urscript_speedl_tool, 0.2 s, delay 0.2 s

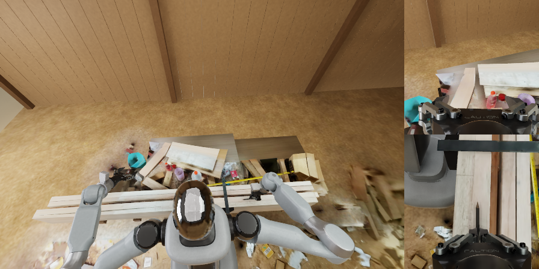R 307 1183 346, -21 98 -3, -10 1 99, 5. L -521 1007 498, 25 59 77, 95 -1 -30, 101. Camera 1417, -2 78 62, 100 3 0

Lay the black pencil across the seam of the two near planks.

speedl(in_tool([0.071, -0.010, -0.039, 0.12, 0.00, -0.58]), a=5) # right
rq_move(255) # right
speedl(in_tool([0.000, 0.000, 0.000, 0.00, 0.00, 0.00]), a=5) # left
rq_move(0) # left
